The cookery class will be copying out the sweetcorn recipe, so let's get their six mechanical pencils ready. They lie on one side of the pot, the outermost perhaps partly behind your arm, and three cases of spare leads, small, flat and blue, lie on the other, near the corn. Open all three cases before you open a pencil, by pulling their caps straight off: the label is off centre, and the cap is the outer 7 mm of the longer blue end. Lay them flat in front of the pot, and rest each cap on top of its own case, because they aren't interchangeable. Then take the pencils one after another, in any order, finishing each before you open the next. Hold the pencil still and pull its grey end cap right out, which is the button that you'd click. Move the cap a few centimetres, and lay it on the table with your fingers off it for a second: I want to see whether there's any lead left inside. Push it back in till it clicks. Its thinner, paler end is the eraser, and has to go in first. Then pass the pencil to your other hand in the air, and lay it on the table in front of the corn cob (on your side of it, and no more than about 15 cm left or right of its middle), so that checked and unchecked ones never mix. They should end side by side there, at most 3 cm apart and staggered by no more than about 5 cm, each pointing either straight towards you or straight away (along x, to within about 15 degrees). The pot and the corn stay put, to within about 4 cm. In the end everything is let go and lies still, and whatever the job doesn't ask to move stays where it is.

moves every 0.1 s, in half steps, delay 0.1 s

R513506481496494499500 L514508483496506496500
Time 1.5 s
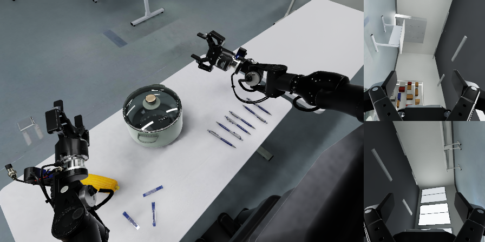C556 R510611418416486552522403510088e605597341 L416607335468487594492402484087e470592226

R527514464493488496500 L527518467489512492500
R549530444486484486500 L539532440477518486500
R559536429480482480500 L552538427470522482500
R563540416476482476500 L559542417464522479500
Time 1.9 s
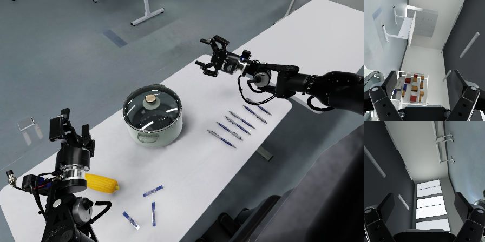C556 R516614406409497542513403522088e619596341 L425613326480504598481402500087e468588214

R560544413473484471500 L561544420462518476500
R550546409473484468500 L564548423462514473500
R544544412471486466500 L566552427460512472500
R536546412469488466460 L567556431459510471460
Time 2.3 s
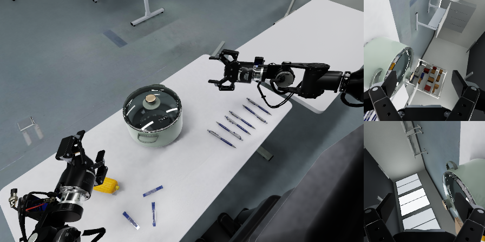C556 R525624387408525529489410543088e637590340 L439623311495533594463412529087e466579199

R530546409469490466460 L566556436459506468460
R522548409469490466460 L564560440457506469460
R518548411467490465467 L562560446456506471473
R508548415469492464479 L559562454453506476485
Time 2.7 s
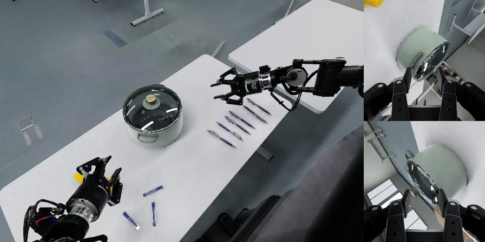C556 R531635368417554513464430562033e640584341 L452636298510561579446437556036e465573195

R501548417473490462491 L558564458450508479494
R489550417474488461500 L555566470446514486500
R484552420477488458500 L546570476443518495500
R475554425483488455500e398488535 L538574490445520502500
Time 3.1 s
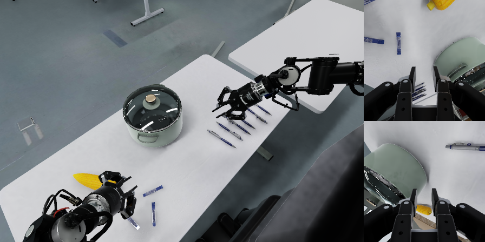C556 R532648352438578495442458570025e630582345 L464651290523584549446469578031e463569207

R468556430488488452500e372468537 L525580491442522510500e500426682
R456552445495490453500 L511578500449520515500e523454679
R449556450500494455500 L499576507459516516500e545484668
R449554461500502463500 L496554513476510513500
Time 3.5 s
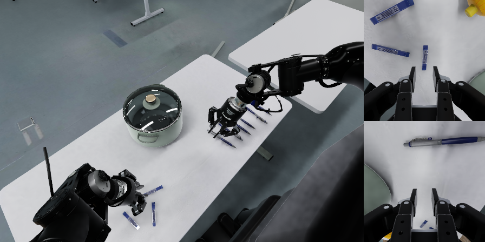C556 R529664339472595486430489570025e606579348 L467667288522596515455496589031e464562234

R449546469501508473500 L496538510487508507500
R463536481501510482500 L500518506494502503500
R474526483500508489500 L499506501
R486512494
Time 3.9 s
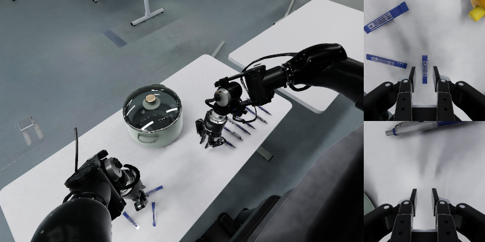C556 R522671335485598488434499575025e586577344 L467672290519598509458500591031e469563246

R494504497
hold
hold
hold
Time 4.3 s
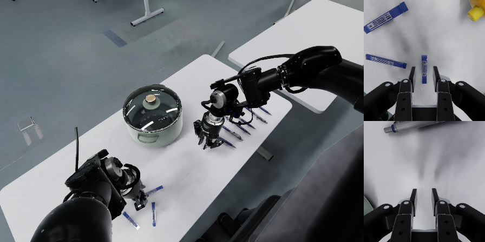C556 R521672335486598488434500575025e584578343 L467672290519598509458500591031e469563247

hold
R499512499 L503512500
R499524499 L504524501
R501528499 L504528499
R503524497e487496493 L504526499
R501518499e486488494 L501520499e511508517
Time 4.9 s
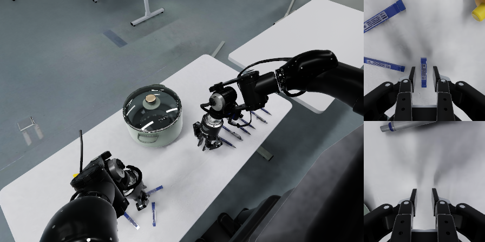C556 R521676335486598487434500576025e583580342 L467676290518598509458500591031e470565248

R494508503 L501516499e513504518
R494506503 L497508500
R500506500 L499506501
R501506499e491488497
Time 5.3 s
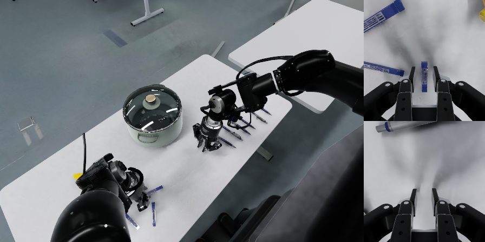C556 R521678335485598488434500575025e580578341 L467678290518598509458500591031e472567250

Re491488497
R494496503
R496498501
hold
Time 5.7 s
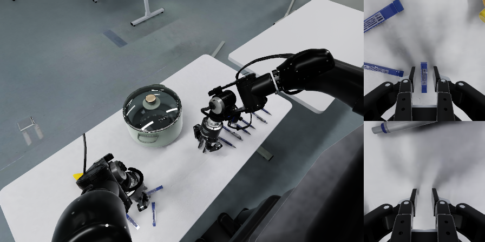C556 R521678335485598488434500575025e580578340 L467679290518598509458500591031e472567250

hold
hold
R500502500
R500504500 L500502500
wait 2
